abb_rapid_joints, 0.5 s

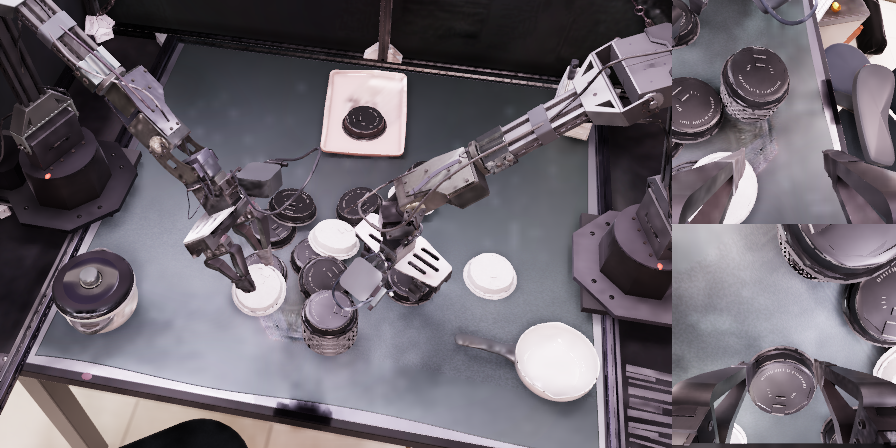R joints 17 16 21 -1 51 -41, -106 -103 28, -2 3 -100, 51 86 2, 54. L joints -23 -4 41 -23 13 -2, -180 90 124, -35 -56 -75, -94 15 32, 54. Camera -718 -121 982, 59 11 -80, 18 -98 0
T_ROB_R: MoveAbsJ [17.1,16.3,21.2,-0.7,51.1,-41.4], vmax, fine, tool0;
T_ROB_R: g_MoveTo 53.6;
T_ROB_L: MoveAbsJ [-22.6,-4.5,40.7,-23.0,13.4,-2.5], vmax, fine, tool0;
T_ROB_L: g_MoveTo 53.6;

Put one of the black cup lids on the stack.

T_ROB_R: MoveAbsJ [10.3,11.3,30.8,-1.1,48.0,-47.5], vmax, fine, tool0;
